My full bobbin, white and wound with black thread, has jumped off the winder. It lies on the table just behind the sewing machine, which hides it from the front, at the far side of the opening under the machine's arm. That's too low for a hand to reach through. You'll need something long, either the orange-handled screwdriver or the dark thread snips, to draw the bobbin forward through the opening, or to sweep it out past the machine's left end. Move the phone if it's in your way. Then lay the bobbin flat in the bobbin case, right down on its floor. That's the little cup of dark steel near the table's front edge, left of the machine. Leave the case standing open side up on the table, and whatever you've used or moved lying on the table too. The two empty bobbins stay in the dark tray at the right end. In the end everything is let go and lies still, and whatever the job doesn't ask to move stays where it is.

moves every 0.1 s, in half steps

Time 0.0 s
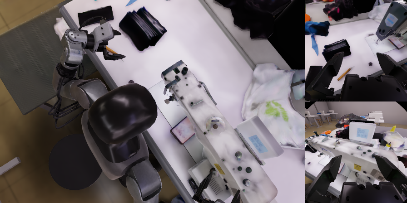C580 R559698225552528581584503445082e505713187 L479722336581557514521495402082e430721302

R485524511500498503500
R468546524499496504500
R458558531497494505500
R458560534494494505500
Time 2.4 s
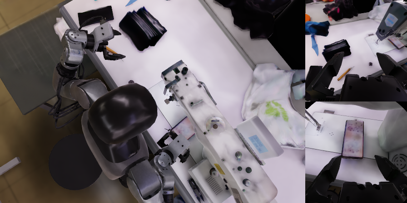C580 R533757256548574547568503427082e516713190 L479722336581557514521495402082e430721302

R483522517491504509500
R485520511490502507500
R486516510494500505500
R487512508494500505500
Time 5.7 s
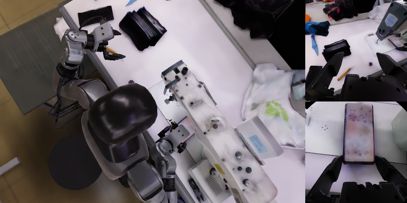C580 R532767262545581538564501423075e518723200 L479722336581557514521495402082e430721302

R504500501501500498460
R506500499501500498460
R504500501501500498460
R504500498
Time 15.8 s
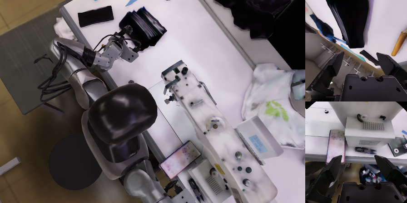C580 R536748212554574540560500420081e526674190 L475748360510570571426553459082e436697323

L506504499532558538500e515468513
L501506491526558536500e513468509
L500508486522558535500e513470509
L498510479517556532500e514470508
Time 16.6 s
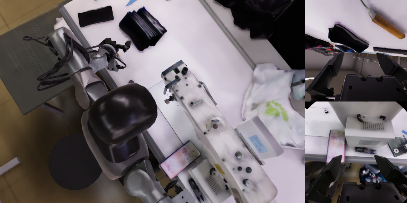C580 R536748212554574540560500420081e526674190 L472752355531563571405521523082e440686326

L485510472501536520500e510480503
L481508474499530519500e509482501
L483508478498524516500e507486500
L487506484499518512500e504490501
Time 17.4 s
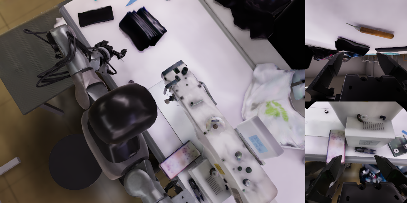C580 R536748212554574540560500420081e526674190 L469753350537568563410510542082e442683326

hold
hold
L500500503500504500500e502498501
L504498508503510500500e500500500
L507498515507516500500e500502500
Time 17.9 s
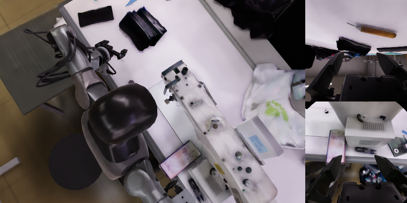C580 R536748212554574540560500420081e526674190 L470753351540567562412511546082e442683326

L511498520513524499500e497504500
L517498522514536498500e496508499
L519500518516544499500e496510499
L514502518516550502500e497510500
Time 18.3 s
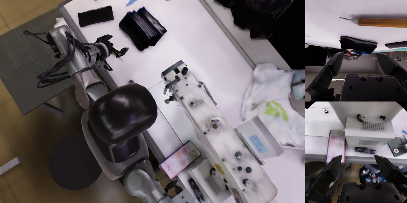C580 R536748212554574540560500420081e526674190 L473752354555561558424507564082e441684326

L512508511514556505500e497512500
L503514507511562513500e499512502
L490522500509564519500e500514503
L478526497507564525500e502514504
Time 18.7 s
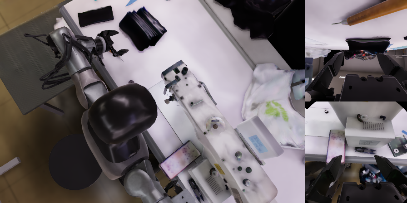C580 R536748212554574540560500420081e526674190 L475754355571560537454500589082e441687326

L466530493504562530500e505514503
L453534491501560537500e507514505
L441534493498556540500e507514505
L432530496495550541500e507512505
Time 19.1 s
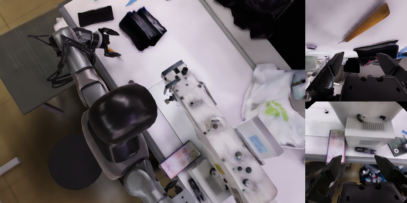C580 R536748212554574540560500420081e526674190 L470759353569572511490495599082e442690327

L428524501495544541500e507512505
L432516506497536539500e507508505
L435510508496530537500e507506505
L444504509497524532500e507504505
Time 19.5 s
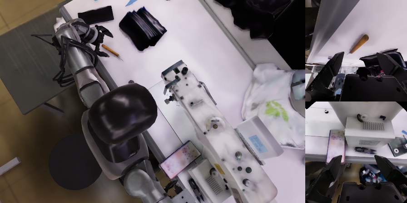C580 R536748212554574540560500420081e526674190 L461762353553584493515499599082e443692328

L455500512499516526500e505502503
L467498511500508517500e503500502
L480498508500502510500e502500501
L491496509
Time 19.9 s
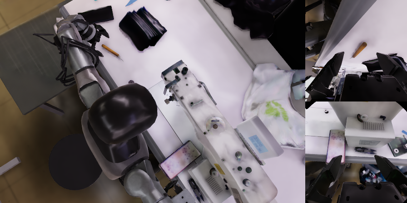C580 R536748212554574540560500420081e526674190 L457762353545589488521503598082e444693328

L495496511
L495496511
L496494512
L499496509
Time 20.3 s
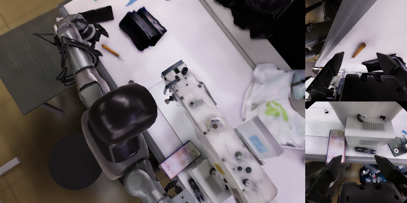C580 R536748212554574540560500420081e526674190 L457762354544589488521502598082e444693328

L501496506
L499496504
hold
hold
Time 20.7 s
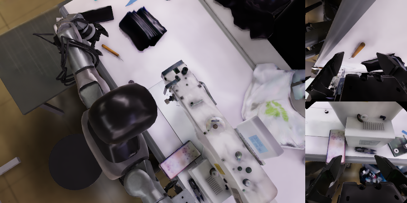C580 R536748212554574540560500420081e526674190 L456762354544589489521502598082e444692328

hold
L503508500501500498460
L507518497501500496460
L507516497501500496473
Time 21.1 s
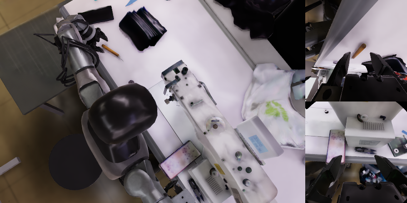C580 R536748212554574540560500420081e526674190 L457763354545589488521502598046e444694328

L504514501500500497492
L503516502
L502514501
L500510500
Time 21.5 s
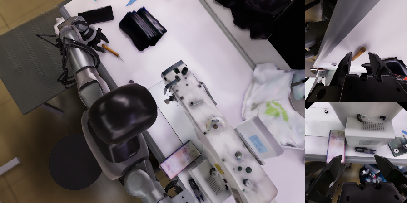C580 R536748212554574540560500420081e526674190 L457766354545589489520501598042e444697328

L502508501
L503508500
L503506500
L501504498
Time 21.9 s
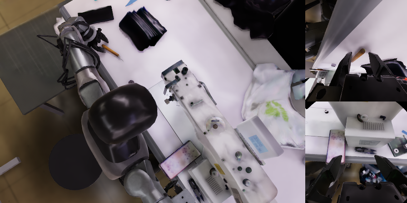C580 R536748212554574540560500420081e526674190 L457767354545589490520501598042e444698328

L502504497
L502504497500502500460
L502504497500502500460
L502504497498502499475
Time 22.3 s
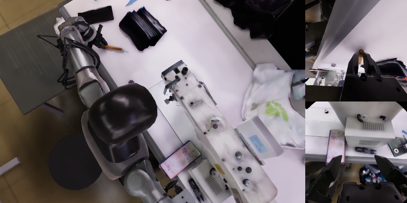C580 R536748212554574540560500420081e526674190 L457767355545588490521501598012e444698328

L502504494497502500490
L501502498500500500490
L501502496500498500490
L500490493499496504490
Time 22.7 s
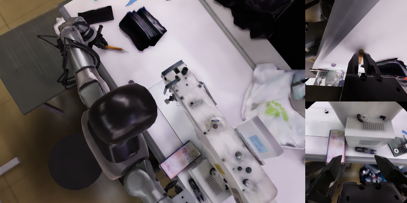C580 R536748212554574540560500420081e526674190 L458767354546588490520501598012e444697328

L503480492500494507490
L501482491500494507490
L498482489499494509490
L500476490500492510490
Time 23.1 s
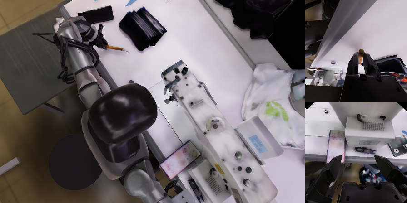C580 R536748212554574540560500420081e526674190 L458763353542590492516502599012e444690328

L499478494501492508490
L500492493
hold
L502496504
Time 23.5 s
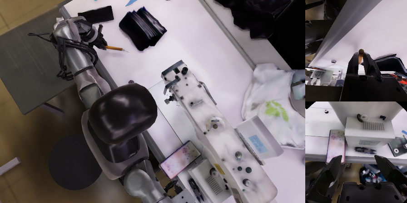C580 R536748212554574540560500420081e526674190 L458761352539592492514503599012e443686327

L501494506
L501494506
L502496504
hold
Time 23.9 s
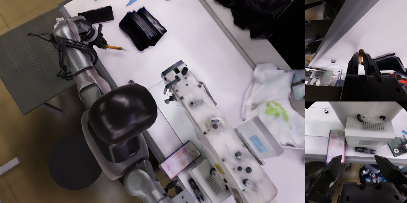C580 R536748212554574540560500420081e526674190 L458761352540592493514502599012e443685327

hold
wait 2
L505498489493496500490
L512496479484492498490
L518496471480488498490
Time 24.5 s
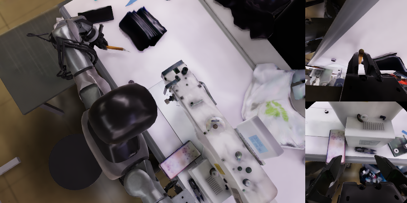C580 R536748212554574540560500420081e526674190 L459760351540591490511506599012e443684327

L517496473480488498490
L517496473480486498490
L520496472478486497490
L521496471478486497490
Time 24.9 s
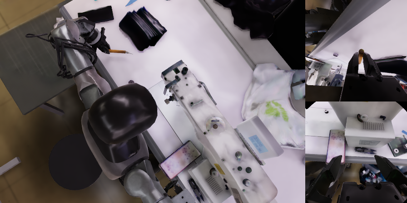C580 R536748212554574540560500420081e526674190 L462760346542589482504518598012e443683327

L519496474481488496490
L517494473480488498490
L520494472478486497490
L522494469478486497490
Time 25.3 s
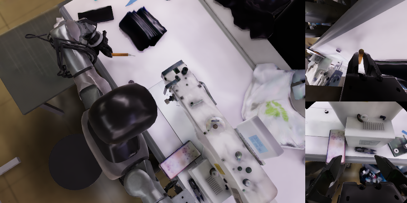C580 R536748212554574540560500420081e526674190 L465759342544586475497529596012e443682327

L520496472481486496490
L520494472478488497490
L521494471478486497490
L524494470476486495490
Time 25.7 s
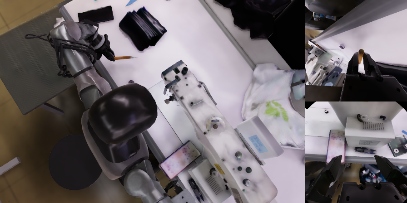C580 R536748212554574540560500420081e526674190 L468758338547582469490540591012e443682327

L521494471479488495490
L521494473478488497490
L525494469478486497490
L526494467476486495490
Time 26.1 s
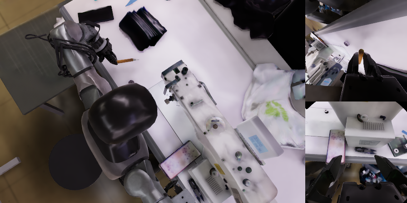C580 R536748212554574540560500420081e526674190 L470757333551578463484551585012e443682327

L522494469479488495490
L522494472479486495490
L526494470476486495490
L528494468476484495490
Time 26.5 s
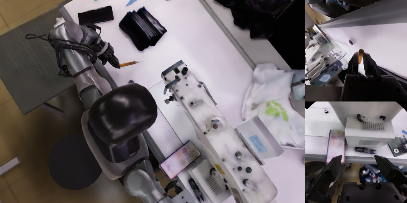C580 R536748212554574540560500420081e526674190 L473756329555573459478560577012e443682327

L525494471479486495490
L524494470479486495490
L525496469478486497490
L527496465476484495490
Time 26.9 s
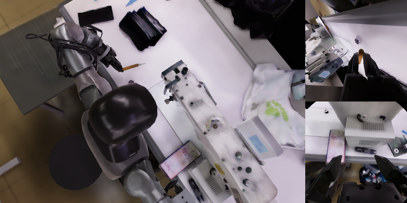C580 R536748212554574540560500420081e526674190 L477755325560567456473568568012e444682327

L524496470481486496490
L522496472481484496490
L522496469478484497490
L524496466475482497490
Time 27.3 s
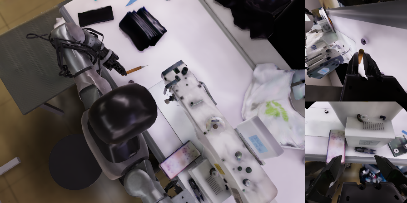C580 R536748212554574540560500420081e526674190 L480755321565562455469575558012e444683327

L521498471480484498490
L522498472480484498490
L524496470480482498490
L526496467477480498490
